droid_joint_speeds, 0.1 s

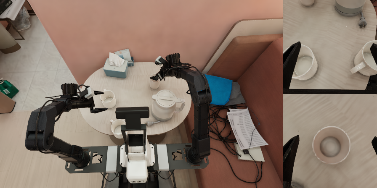R joints 14 122 -89 12 21 -24, 484 -138 155, 51 51 -69, 72 -70 2, 101. L joints -1 85 -42 11 -59 53, 256 180 207, 27 -86 -42, -95 -30 0, 101. Camera -162 -13 963, 52 -2 -86, -3 -100 0

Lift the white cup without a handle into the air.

[0.04, 0.22, 0.27, -0.51, -0.03, 0.02, 0.00, 0.00, 0.00, 0.00, 0.00, 0.00, 0.00, 0.00]
